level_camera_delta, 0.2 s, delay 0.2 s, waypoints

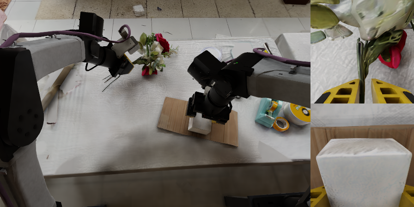R 163 521 211, -7 100 0, 97 7 -22, 59. L -79 513 409, 58 73 35, 53 -2 -85, 12. Camera 556, 2 90 44, 100 -3 0

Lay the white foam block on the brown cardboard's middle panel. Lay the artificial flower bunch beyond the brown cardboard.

R501509501502501500490 L502503505503499498488
